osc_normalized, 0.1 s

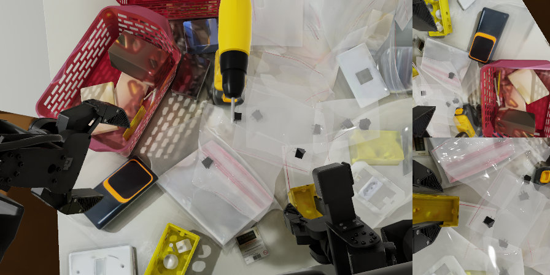R 248 -121 41, 47 7 -88, 15 -99 0, 44. L 328 184 211, 16 -38 -91, 82 -46 33, 102. Camera 147 73 846, 30 -4 -95, -12 -99 0

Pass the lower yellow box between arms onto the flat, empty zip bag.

[0.000, 0.003, 0.001, 0.000, 0.000, 0.000, 0.48, 0.000, 0.000, 0.000, 0.000, 0.000, 0.000, -0.89]
